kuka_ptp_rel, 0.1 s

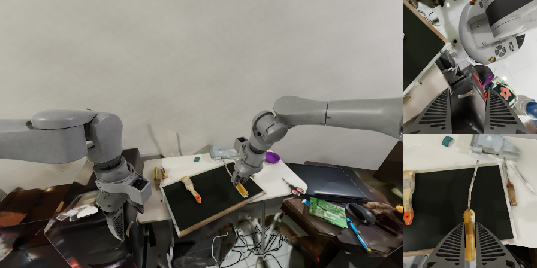R joints 44 -48 -106 -99 137 -49 -47, 554 -141 78, 25 10 -96, 35 -94 0, 22. L joints -60 80 120 -147 -2 46 -77, 348 241 124, 0 0 -100, -94 34 0, 80. Base. Camera 45 27 615, 87 -1 -50, -1 -100 1

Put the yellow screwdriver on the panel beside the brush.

R: PTP_REL {A1 -0.14, A2 2.25, A3 0.11, A4 -1.22, A5 1.38, A6 1.49, A7 -1.65}
R: GRIP(0.0)
L: GRIP(82.5)
